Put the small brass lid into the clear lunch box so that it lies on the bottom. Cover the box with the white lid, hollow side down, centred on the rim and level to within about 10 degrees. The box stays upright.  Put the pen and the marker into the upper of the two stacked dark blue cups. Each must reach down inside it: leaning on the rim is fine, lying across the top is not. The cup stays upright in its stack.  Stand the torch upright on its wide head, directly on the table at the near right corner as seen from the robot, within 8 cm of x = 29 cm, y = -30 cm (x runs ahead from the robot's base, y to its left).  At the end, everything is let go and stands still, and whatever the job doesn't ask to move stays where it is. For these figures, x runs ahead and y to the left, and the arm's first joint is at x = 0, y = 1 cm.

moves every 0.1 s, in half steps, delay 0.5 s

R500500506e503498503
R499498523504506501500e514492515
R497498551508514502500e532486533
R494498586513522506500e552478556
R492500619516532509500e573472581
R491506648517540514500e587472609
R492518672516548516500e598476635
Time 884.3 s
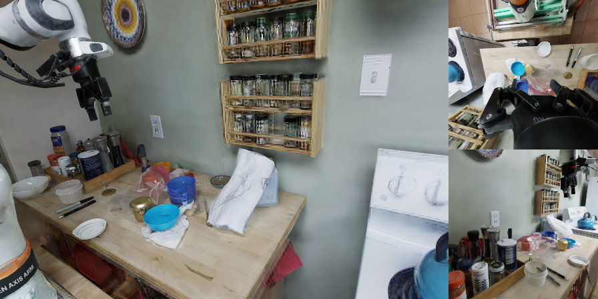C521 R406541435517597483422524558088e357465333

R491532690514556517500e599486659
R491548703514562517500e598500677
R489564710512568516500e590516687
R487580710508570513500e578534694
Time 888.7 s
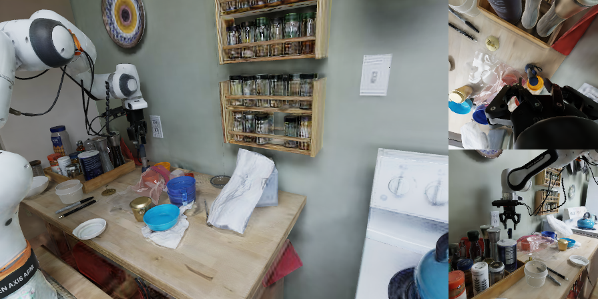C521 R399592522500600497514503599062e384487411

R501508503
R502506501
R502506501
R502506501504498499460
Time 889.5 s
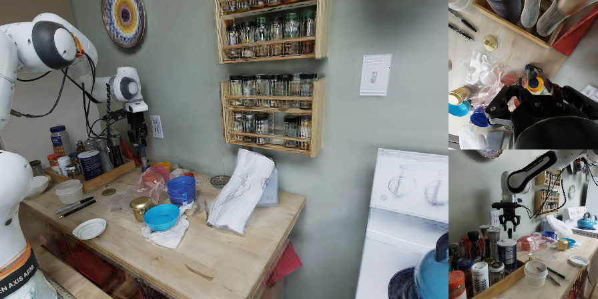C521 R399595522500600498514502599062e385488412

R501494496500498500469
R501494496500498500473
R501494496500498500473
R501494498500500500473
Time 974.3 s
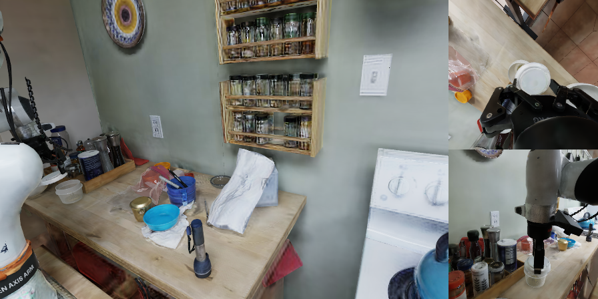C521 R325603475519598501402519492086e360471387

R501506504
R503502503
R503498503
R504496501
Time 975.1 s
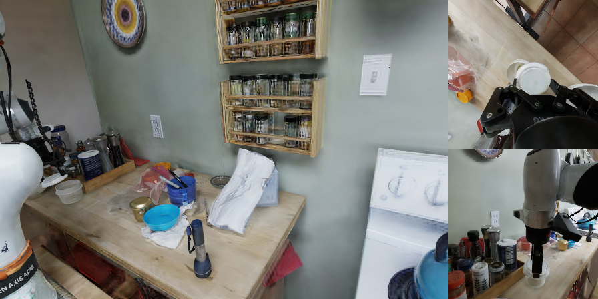C521 R324605476522597501403522493086e359473390

R501498496
R501498496
R501498496
R511502497
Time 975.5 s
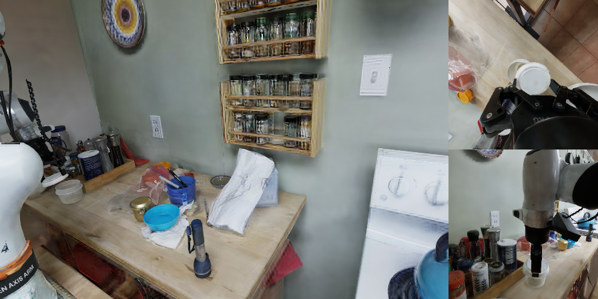C521 R325605476522597501403523494086e359473390

R520508498
R528512496
R532516497
R528518498
R525520501
R520520504501496504490
R517518505503494505490
R517516507503494505490
R517512507503494505490
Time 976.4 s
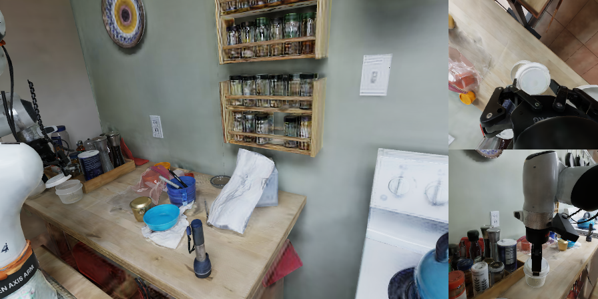C521 R329606476524597500403524495086e359473390

R517510505501494504490
R519508506501494504490
R515508507501494509490
R511508505502494515490
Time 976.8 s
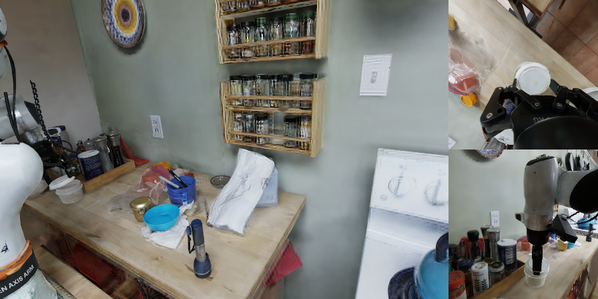C521 R332608475524597500403524495086e360473390

R507510504502494520490
R504508501500496525490
R501506496500496527490
R499504496499496529490
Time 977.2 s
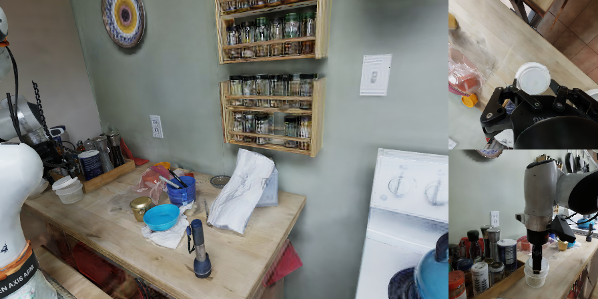C521 R334609476525597500403525495086e360473390

R497502495500496527490
R495502494500496527490
R495502494501498523490
R495504494502498521490
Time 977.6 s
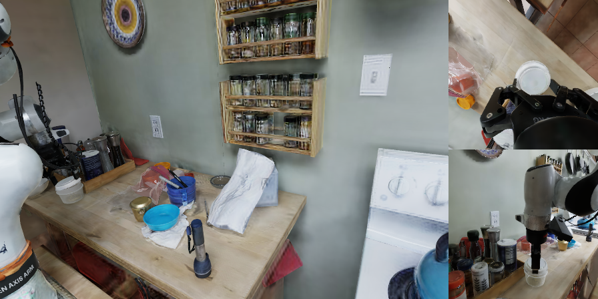C521 R336610477519598500402519495086e362472391

R495504494502498515490
R495504494502496513490
R495504494501496509490
R495504494501498509490
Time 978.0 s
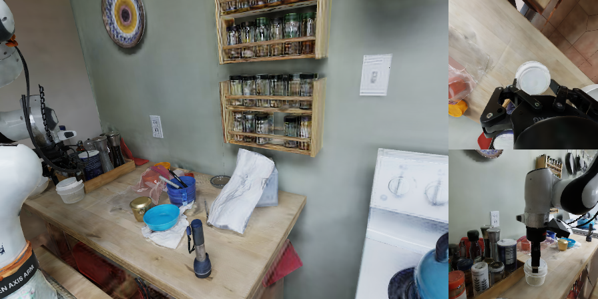C521 R336611477508600499400508494086e364472391

R495504494502498507490
R495504494502498507490
R495504496
R495504496
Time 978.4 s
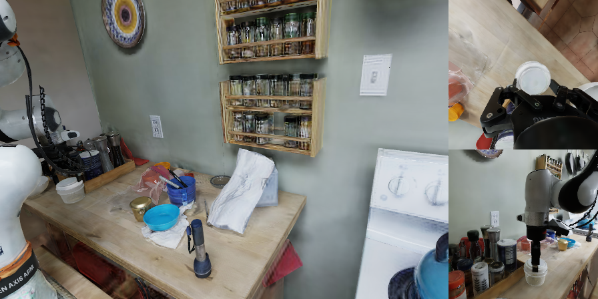C521 R336611477503600499400503494086e365472391

R495504496
R495502496
R497502497
hold
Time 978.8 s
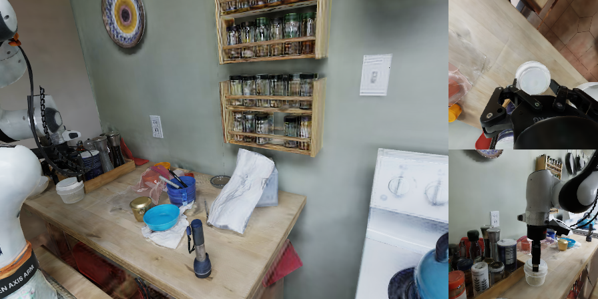C521 R336611477501600500400501493086e366471390

hold
hold
R500500500
R500498500
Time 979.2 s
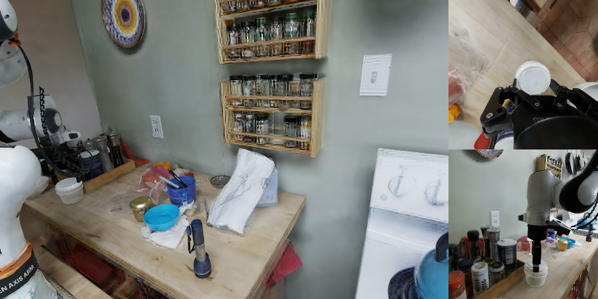C521 R336611476500600500400500493086e366471390

R500498500498500499514
hold
R500496500
R502496501
R502486507
R503480509
R503468509
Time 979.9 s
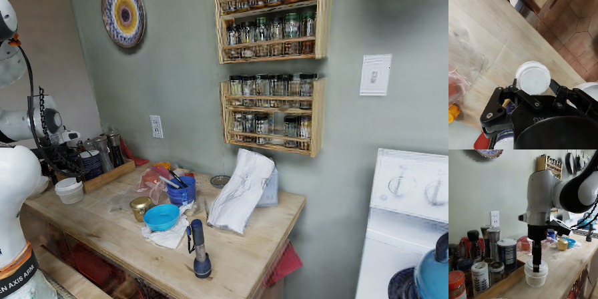C521 R336612476499600500400499493087e366471390

R503458509
R504430508
R504406508
R503388505
R503380505
R505380504
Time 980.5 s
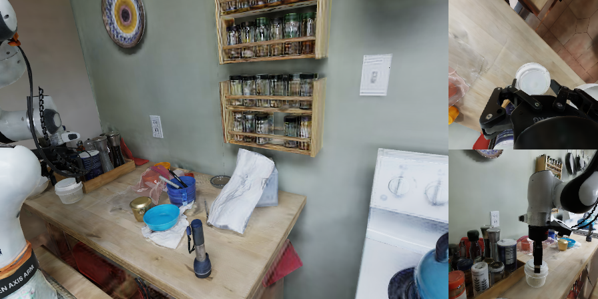C521 R335612475499600499400499493089e366471389

R506384502
R508416502
R508446502
R508472502
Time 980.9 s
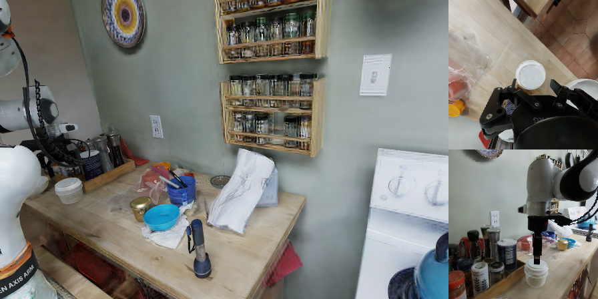C521 R335601476499600499400499493089e368468384

R507486504
R506492506
R505492506
R503494505
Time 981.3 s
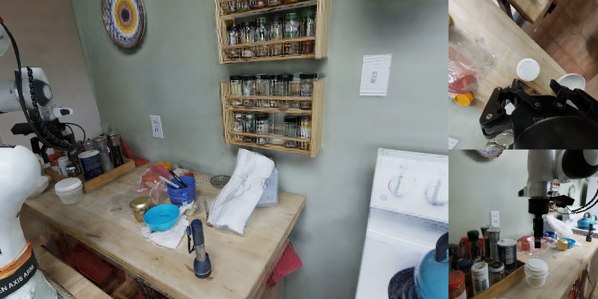C521 R335586476499600500400499493089e370465376

R499496502
hold
hold
hold
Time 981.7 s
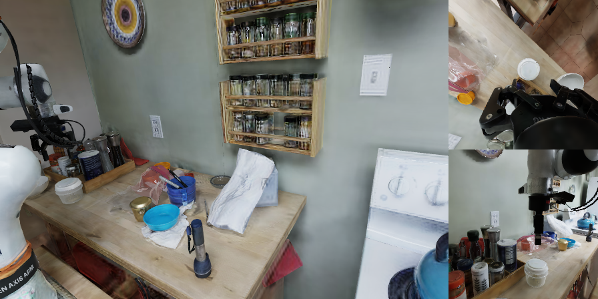C521 R336585476500600499400500493089e370465375

hold
hold
hold
hold
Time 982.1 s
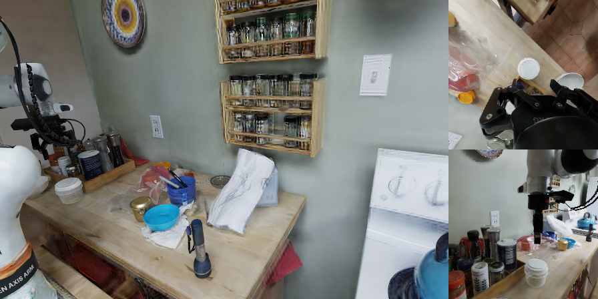C521 R335585476500600499400500493089e370465375

hold
hold
hold
hold
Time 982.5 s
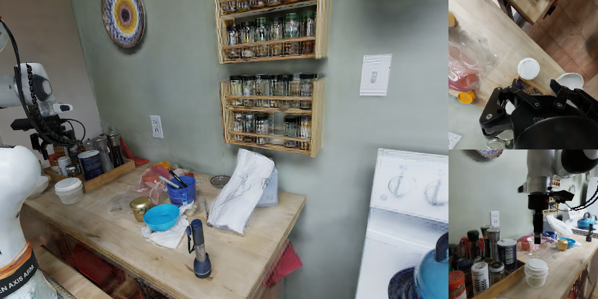C521 R335585476500600499400500493089e370465375

hold
hold
hold
hold
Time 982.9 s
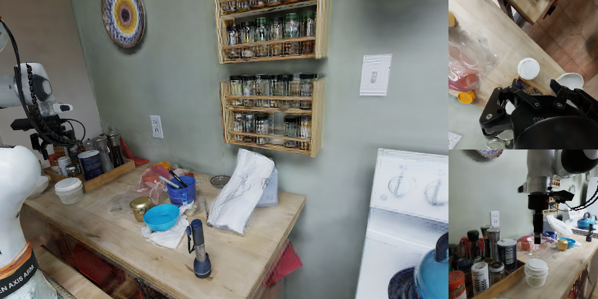C521 R335585476500600499400500493089e370465375

done
